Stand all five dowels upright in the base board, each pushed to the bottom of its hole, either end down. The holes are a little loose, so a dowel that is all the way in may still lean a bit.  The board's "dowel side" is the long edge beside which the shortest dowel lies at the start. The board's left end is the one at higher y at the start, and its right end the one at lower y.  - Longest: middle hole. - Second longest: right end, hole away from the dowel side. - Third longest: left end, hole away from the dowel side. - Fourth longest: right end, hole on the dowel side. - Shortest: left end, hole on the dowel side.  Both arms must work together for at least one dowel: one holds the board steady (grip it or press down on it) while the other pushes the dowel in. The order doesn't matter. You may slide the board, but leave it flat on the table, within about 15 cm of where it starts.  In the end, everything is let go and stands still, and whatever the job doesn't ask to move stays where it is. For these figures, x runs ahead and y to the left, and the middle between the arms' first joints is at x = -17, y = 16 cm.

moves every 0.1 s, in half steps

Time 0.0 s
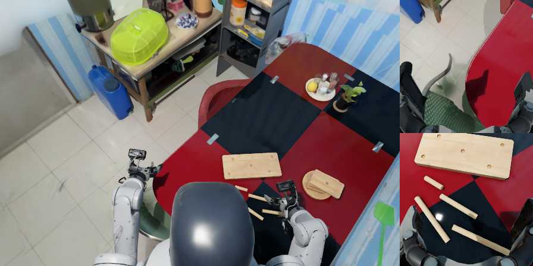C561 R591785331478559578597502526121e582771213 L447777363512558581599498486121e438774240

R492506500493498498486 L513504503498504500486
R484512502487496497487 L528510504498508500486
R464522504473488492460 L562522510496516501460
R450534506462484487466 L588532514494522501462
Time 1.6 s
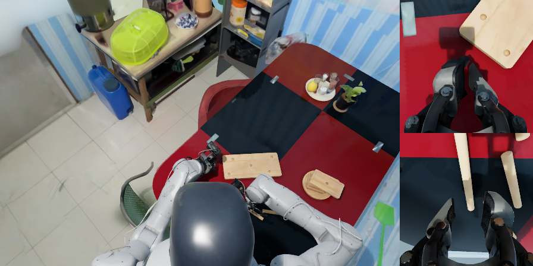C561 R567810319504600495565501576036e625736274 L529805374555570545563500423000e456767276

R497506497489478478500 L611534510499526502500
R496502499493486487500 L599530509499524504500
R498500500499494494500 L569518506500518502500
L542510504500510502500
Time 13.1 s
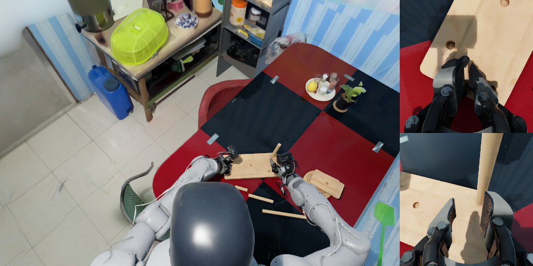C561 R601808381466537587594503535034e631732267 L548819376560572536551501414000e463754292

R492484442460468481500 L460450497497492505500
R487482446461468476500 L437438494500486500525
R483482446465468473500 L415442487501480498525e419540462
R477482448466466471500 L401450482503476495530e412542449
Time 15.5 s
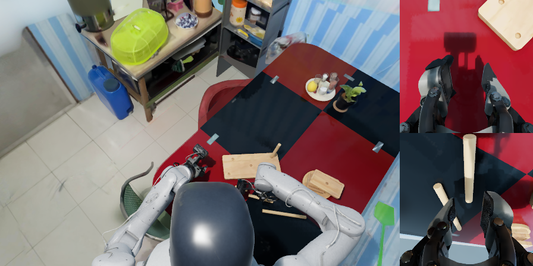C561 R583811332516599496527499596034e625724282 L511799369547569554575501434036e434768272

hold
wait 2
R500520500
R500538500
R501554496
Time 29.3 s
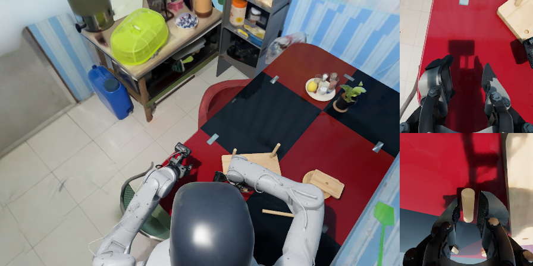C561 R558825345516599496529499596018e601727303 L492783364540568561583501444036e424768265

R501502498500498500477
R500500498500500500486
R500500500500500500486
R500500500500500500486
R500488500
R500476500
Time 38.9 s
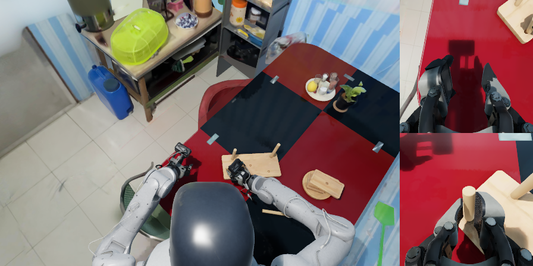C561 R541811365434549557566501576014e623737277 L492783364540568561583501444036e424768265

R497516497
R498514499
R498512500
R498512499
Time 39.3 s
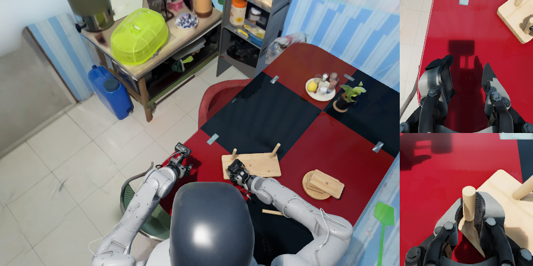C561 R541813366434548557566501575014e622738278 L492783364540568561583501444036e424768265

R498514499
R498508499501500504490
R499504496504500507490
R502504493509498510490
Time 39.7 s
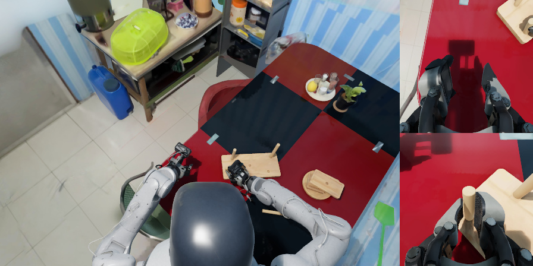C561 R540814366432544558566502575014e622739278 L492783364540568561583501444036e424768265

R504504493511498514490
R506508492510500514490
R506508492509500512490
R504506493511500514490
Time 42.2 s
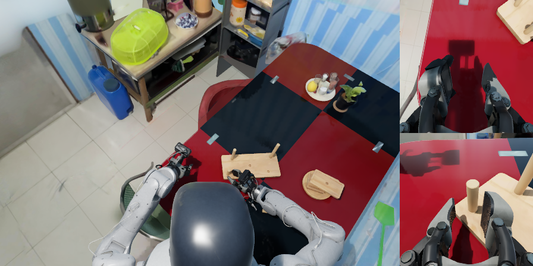C561 R544814361423518562563503577035e620745275 L492783364540568561583501444036e424768265

R539488423479482474500
R529480417475478465500
R513482419474476459500
R492474424478474458500
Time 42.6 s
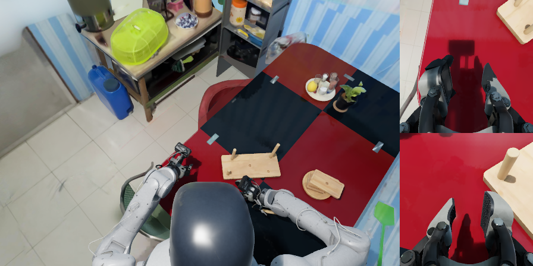C561 R548813341424552540549504587035e631731267 L492783364540568561583501444036e424768265

R483476428479474456500
R473478430481474455500e507480494
R466478434483474455500e496496511
R459482434487474454500
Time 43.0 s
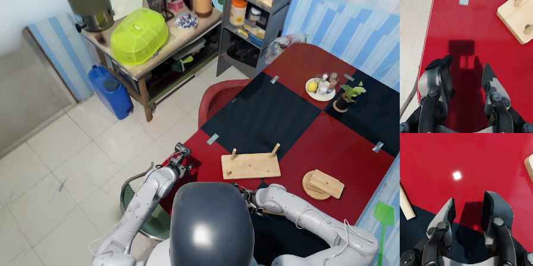C561 R545812326443581517534504594035e632727268 L492783364540568561583501444036e424768265

R452482435489472453500
R449484434490470451500
R447486433494470450500
R444490429496468450500
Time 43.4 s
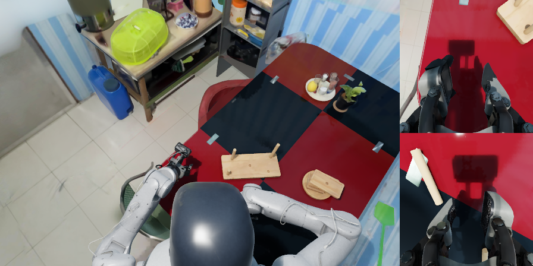C561 R538810313477597503517501599035e622730282 L492783364540568561583501444036e424768265

R444496427496466450500
R448502430499468453500
R454506435502470456500
R467506455501478471500
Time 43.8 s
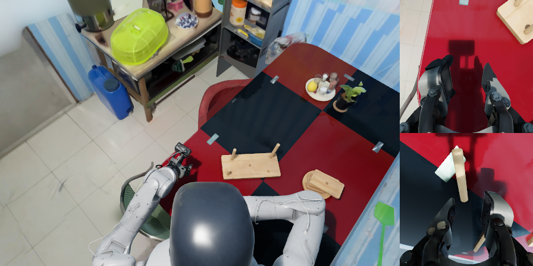C561 R530811299509600500498500600035e602733300 L492783364540568561583501444036e424768265

R477502473502486481500e424462553
R494500493504494489500e460468530
R497498503503496497500
hold
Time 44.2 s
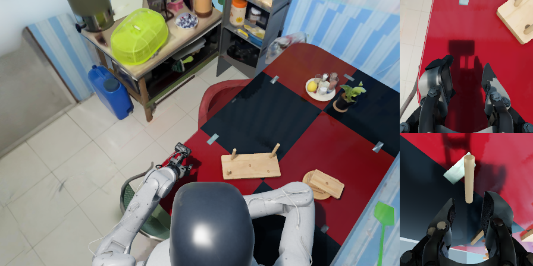C561 R528811297516599502493499600035e593730306 L492783364540568561583501444036e424768265

hold
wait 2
R502520501
R502538501
R503552497e481498509
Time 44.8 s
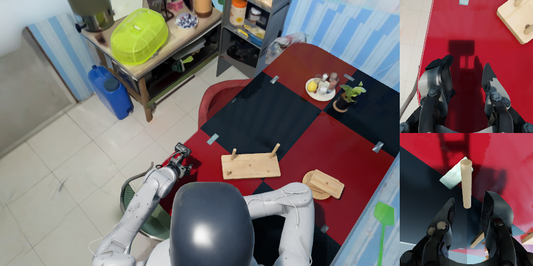C561 R528816297515599502494499600035e593730306 L492783364540568561583501444036e424768265

R501556496e474494512
R504542501
R502530501
R500520498e480486511
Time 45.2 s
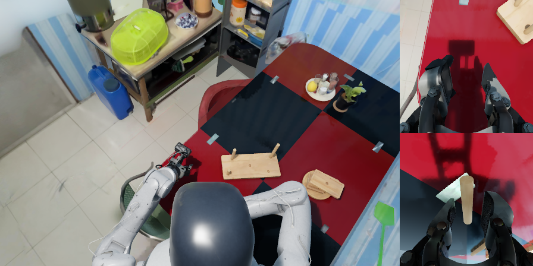C561 R529824297515599502494499600035e590730307 L492783364540568561583501444036e424768265

R501514498e477476516
R503504505
hold
hold
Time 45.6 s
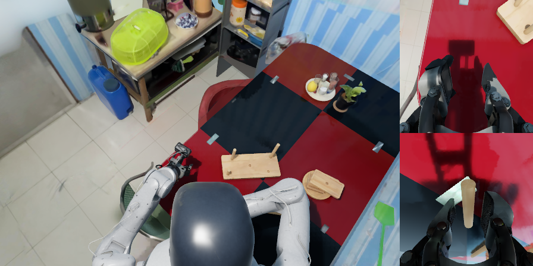C561 R529825297515599502494499600035e588727309 L492783364540568561583501444036e424768265

hold
R498500500500500498464
R500500500500500498464
R500500500500500500478
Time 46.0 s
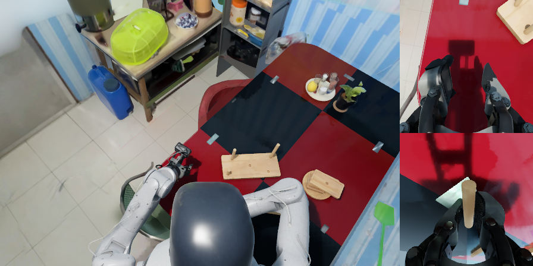C561 R529825297516599502494499600014e587727309 L492783364540568561583501444036e424768265

R500500498500500500486
R500500498500500500486
R500500500500500500486
R505490505499504504490
R511480510500508508490
R528466532500520518490
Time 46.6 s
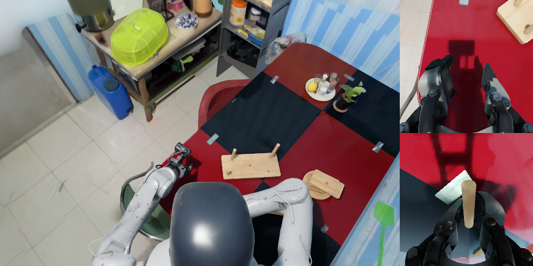C561 R530822298511599501498500600014e593725307 L492783364540568561583501444036e424768265

R543456549500528527490e606450462
R562452571504534532490e629450436
R571454582506536534490
R580460584508540535490
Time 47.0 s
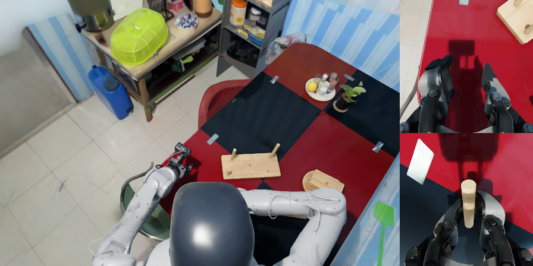C561 R540814311487599503519500598014e616717294 L492783364540568561583501444036e424768265

R580462586510540535490
R584466587512540532490
R583468589514540532490
R584472587516540531490e549504406
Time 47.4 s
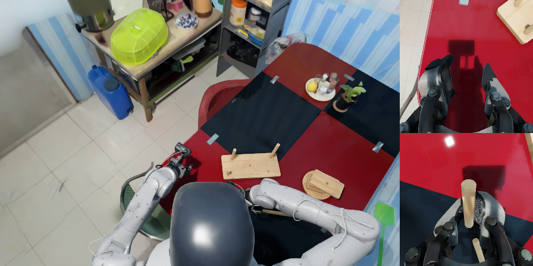C561 R554807329465592518544499590014e631714275 L492783364540568561583501444036e424768265

R586474586518540531490e538508417
R587482582520538530490
R587484580519538528490
R587488580521538526490
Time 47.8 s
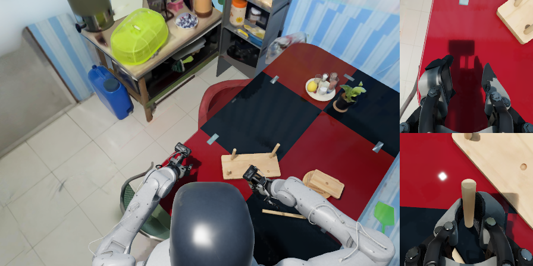C561 R567803344454580538564500577014e636715263 L492783364540568561583501444036e424768265

R585490580524538525490
R587498580526538523490
R587502578525538521490
R578508570523534517490
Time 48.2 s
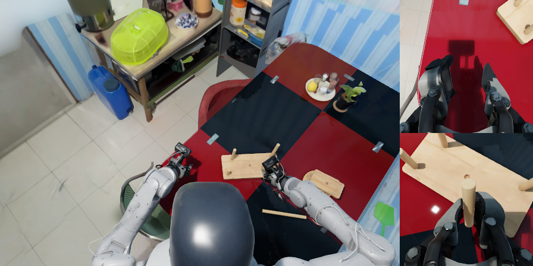C561 R585800363456559568584500555014e637717261 L492783364540568561583501444036e424768265

R566512562522528515490
R545512543516520508490e493526512
R528514524509514504490e493524506
R509508510505506503490
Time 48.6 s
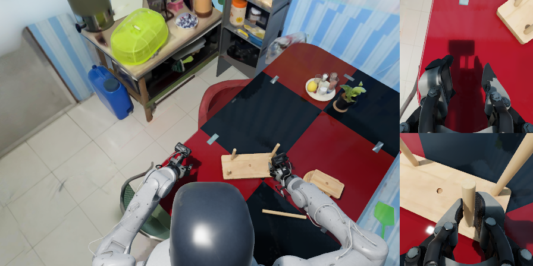C561 R594801372463549579590500543014e635721263 L492783364540568561583501444036e424768265

R502508501
hold
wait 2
R498512500499500502490
R498522500
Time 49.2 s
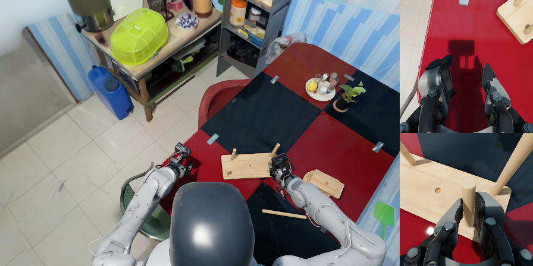C561 R594803372463548579590500543014e635722264 L492783364540568561583501444036e424768265

R498526499
R497526497
R497522497
R497518497
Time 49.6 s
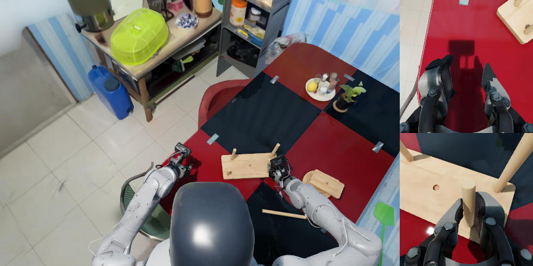C561 R594807372462548579590501543014e634723265 L492783364540568561583501444036e424768265

R498514499
R498512500
R498512500
R498514500
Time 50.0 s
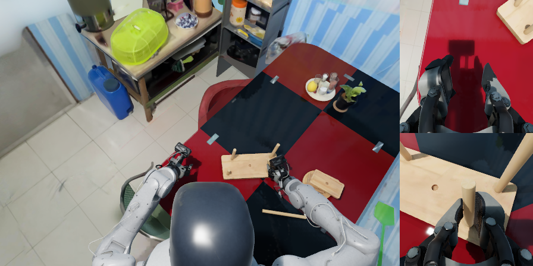C561 R593808373462548579590501543014e633724266 L492783364540568561583501444036e424768265

R498508499500500502490
R499506494505500505490
R502506489510500506490
R503506487514500507490
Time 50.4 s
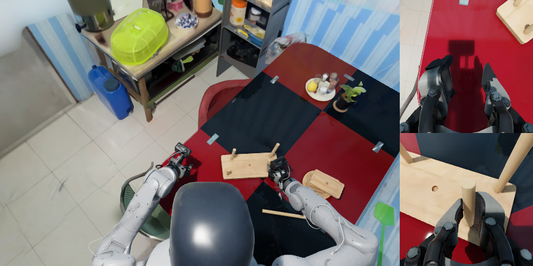C561 R594808372461542582591501542014e633726266 L492783364540568561583501444036e424768265

R503506487514500509490
R503506485514500509490
R503506485514498507490
R505508485514498507490
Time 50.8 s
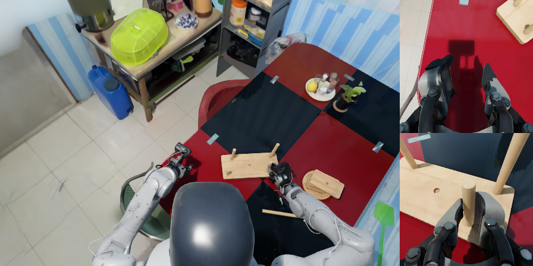C561 R594807370459529586590501543014e632728266 L492783364540568561583501444036e424768265

R505508486514500507490
R503508487514500507490
R502506489512500507490
R504508491510500506490
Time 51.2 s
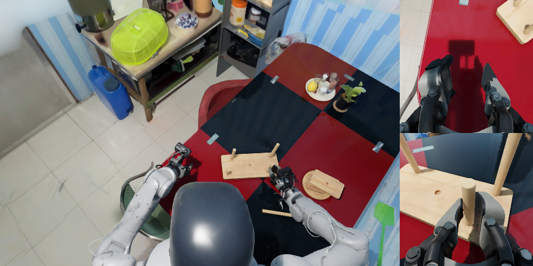C561 R595807369458517589590501543014e631732267 L492783364540568561583501444036e424768265

R502506493
R499506496
hold
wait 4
R500502498498500500522
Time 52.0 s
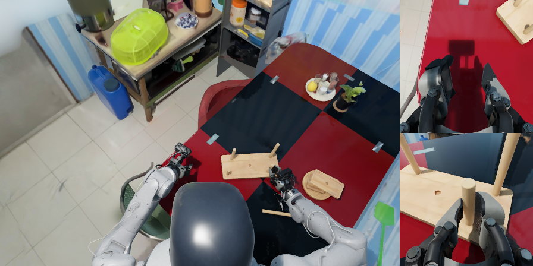C561 R595808368457515589590502543015e630733267 L492783364540568561583501444036e424768265

R500502498498500500522
R502500491493496498517
R506498484490490494500
R515492468479482489500
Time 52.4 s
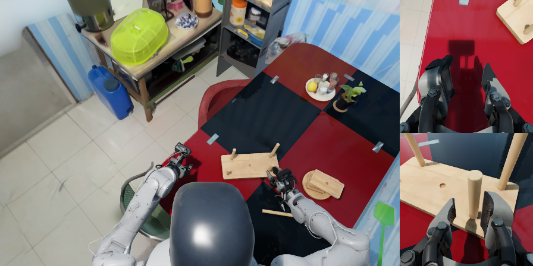C561 R595810364452524585587503549034e632730265 L492783364540568561583501444036e424768265

R518492455469476483500
R523484449465474475500
R522482445464472471500
R518478446466472469500
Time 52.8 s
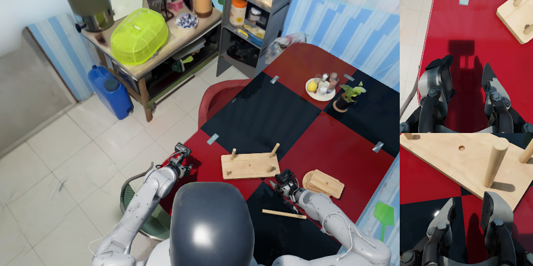C561 R597811351444555562576504565034e637720258 L492783364540568561583501444036e424768265

R517480449467472467500
R513478450471470464500
R511482452474468461500
R507484451476468460500
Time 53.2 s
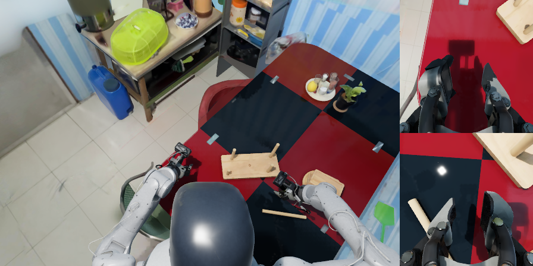C561 R600810338453582532560503580034e638715253 L492783364540568561583501444036e424768265

R505486452476468459500
R504490450479468456500
R502492450481468455500
R497496445483466455500
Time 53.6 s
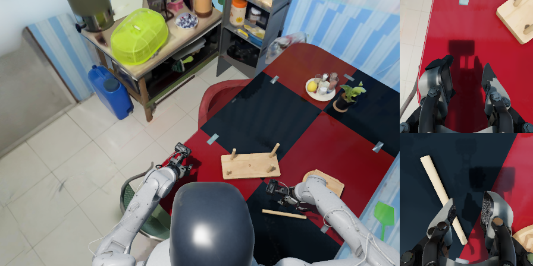C561 R603810326479597508540501591034e638714255 L492783364540568561583501444036e424768265

R498498447485466454500
R496502450487468456500
R495506454490470459500
R494506466495478472500e495518512
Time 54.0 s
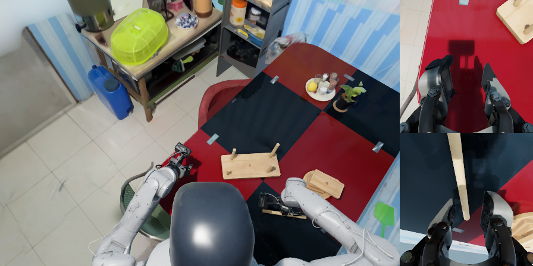C561 R605810316510599499520499598034e637715258 L492783364540568561583501444036e424768265

R494504477498486482500e497516505
R497502486498494492500
R495500495
hold
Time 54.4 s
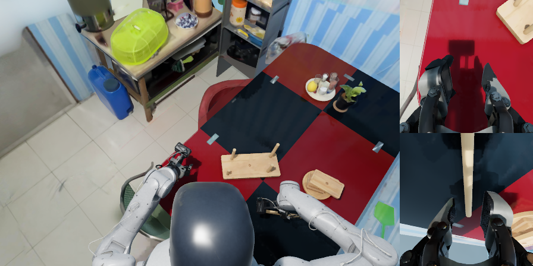C561 R604811313516599498516499599034e637717259 L492783364540568561583501444036e424768265

hold
R498518500
R498536500
R499550496
R499556496
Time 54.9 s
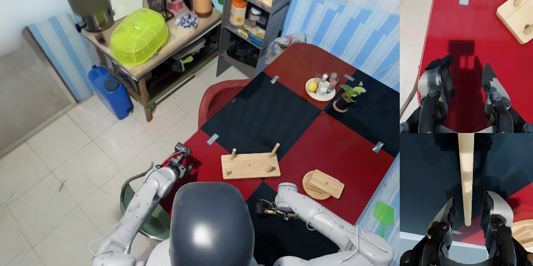C561 R604818314516599499516499599034e636718261 L492783364540568561583501444036e424768265

R501546498
R501532498
R502520500
R500514498
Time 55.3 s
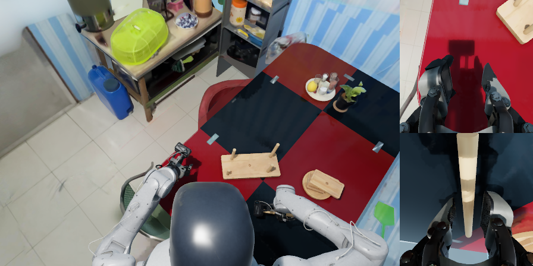C561 R604824314516599498515499599034e635720263 L492783364540568561583501444036e424768265

R500506500
hold
hold
hold
R502500500500500500465
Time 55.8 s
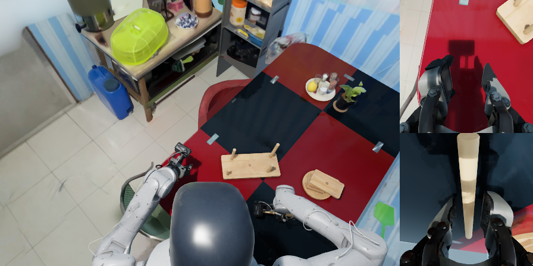C561 R604825313516599498515499599034e635721264 L492783364540568561583501444036e424768265

R502500500500500500465
R502500500500500500478
R500500500500500500486
R500500500500500500486
R502500500500500500486
R496488507501504504490
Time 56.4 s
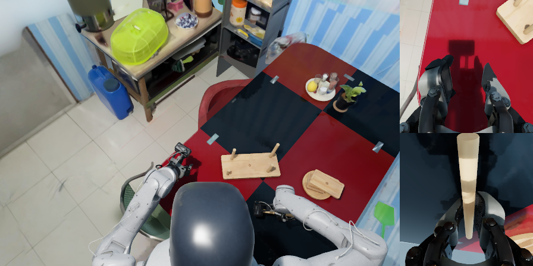C561 R603825313515599498516500599014e635720263 L492783364540568561583501444036e424768265

R489476515502508510490
R477452541506516523490
R465436562508524533490
R463424587515528538490
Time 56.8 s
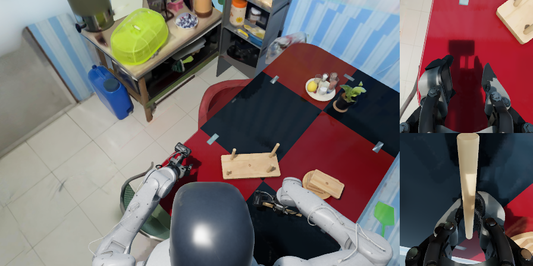C561 R597815321496600500528501596014e636718262 L492783364540568561583501444036e424768265

R461424596518528541490
R460426598520528540490
R460430600519528539490
R456434601522528540490
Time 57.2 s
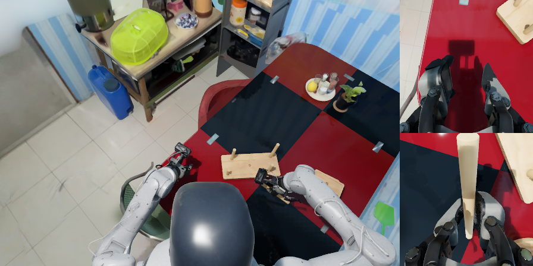C561 R587801341468593517547500588014e636717263 L492783364540568561583501444036e424768265

R455436603524528540490
R454442601525528537490
R452448602527528537490e493524512
R449460598529528534490e489534515
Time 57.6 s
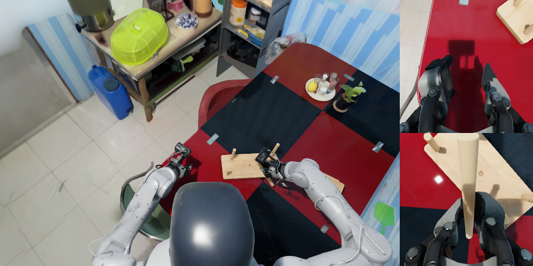C561 R578789363451576543565499576014e635719265 L492783364540568561583501444036e424768265

R445468597529530536490
R447484589528526530490
R451494586527524526490
R461504559519516518490
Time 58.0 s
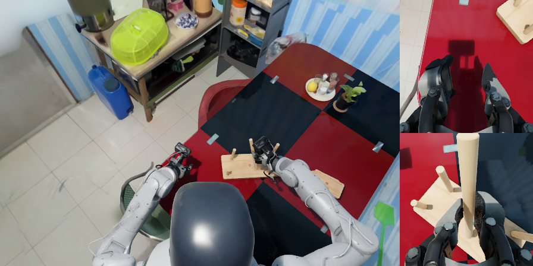C561 R569785381448554566579500562014e631725271 L492783364540568561583501444036e424768265

R471510534513510511490
R485506516506506507490
R493504504
hold
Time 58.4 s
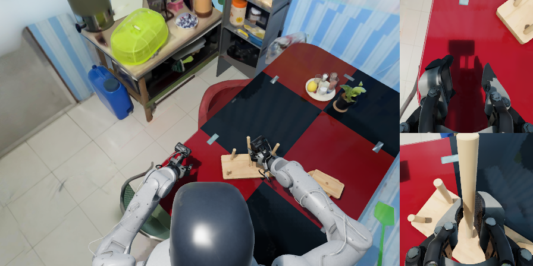C561 R566786385448549570581501559014e629728273 L492783364540568561583501444036e424768265

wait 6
R498510499
R498522499
R498526499
R499526496
